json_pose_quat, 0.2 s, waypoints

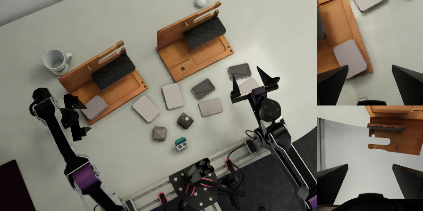R 234 -321 187, 98 -17 -14, 16 98 -11, 89. L 354 257 116, -4 -43 -90, -98 20 -6, 73. Camera -22 148 1407, 23 -11 -97, -44 -90 0
{"right": {"position": [0.234, -0.321, 0.187], "rotation": [0.650, 0.025, 0.754, -0.092], "gripper": 0.089}, "left": {"position": [0.354, 0.257, 0.116], "rotation": [0.154, 0.612, -0.759, 0.161], "gripper": 0.073}}

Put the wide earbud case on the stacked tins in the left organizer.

{"right": {"position": [0.234, -0.322, 0.187]}, "left": {"position": [0.343, 0.306, 0.126], "rotation": [0.134, 0.386, -0.908, 0.097], "gripper": 0.075}}
